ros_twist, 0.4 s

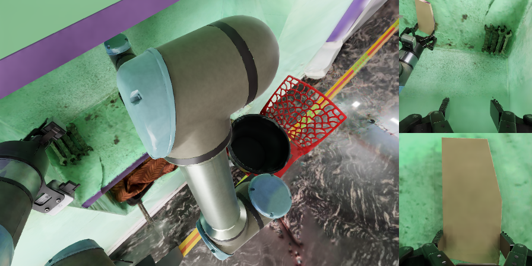R 594 -115 35, 1 3 -100, 19 98 3, 76. L 376 133 397, 81 -5 -58, -8 98 -18, 58. Camera 49 -32 745, 35 -26 -90, -59 -81 0

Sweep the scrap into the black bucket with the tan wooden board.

right_twist: {linear: {x: -0.025, y: -0.060, z: 0.060}, angular: {x: 0.91, y: -0.40, z: -0.46}}
right_gripper: {position: 0.035}
left_twist: {linear: {x: 0.021, y: -0.109, z: -0.201}, angular: {x: -1.26, y: 0.54, z: 0.68}}
left_gripper: {position: 0.044}
